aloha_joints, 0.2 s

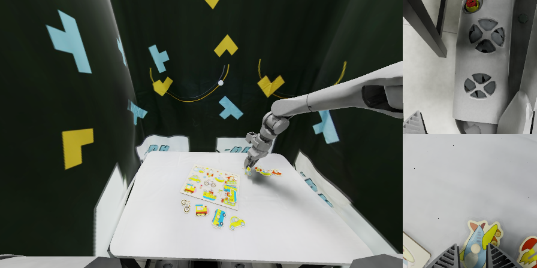R joints 42 -43 -139 -84 123 -47 -9, 429 -270 51, 19 8 -98, 35 -94 0, 29. L joints 150 2 0 -146 -14 51 10, -117 216 -151, 24 -1 -97, 12 -99 4, 119. Base. Camera -118 24 598, 86 -1 -51, -1 -100 1
[2.621, 0.029, -0.002, -2.540, -0.247, 0.883, 0.179, 0.99, 0.739, -0.751, -2.428, -1.466, 2.152, -0.828, -0.164, 0.24, 0.000, 0.000, 0.000]

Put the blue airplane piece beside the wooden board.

[2.621, 0.029, -0.002, -2.540, -0.247, 0.883, 0.179, 0.99, 0.729, -0.747, -2.428, -1.455, 2.144, -0.823, -0.154, 0.25, 0.000, 0.000, 0.000]
